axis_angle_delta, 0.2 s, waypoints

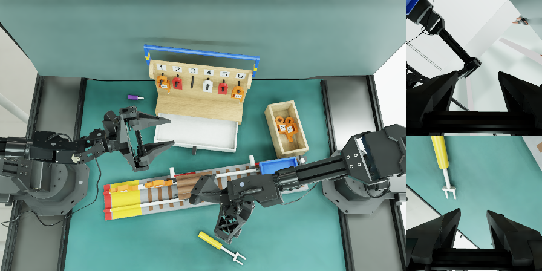R -136 -81 111, -26 -12 -96, 82 -55 -16, 32. L 62 97 315, 25 -96 -8, 70 13 71, 50. Camera -198 26 1035, 33 -2 -94, -1 -100 1

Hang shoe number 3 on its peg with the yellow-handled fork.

right position: 1.8 -2.2 2.4; rotation: 0.96 -0.12 -0.25 8.2; gripper: 3.2
left position: -2.2 -1.0 -2.8; rotation: 0.68 0.52 -0.51 8.2; gripper: 4.5
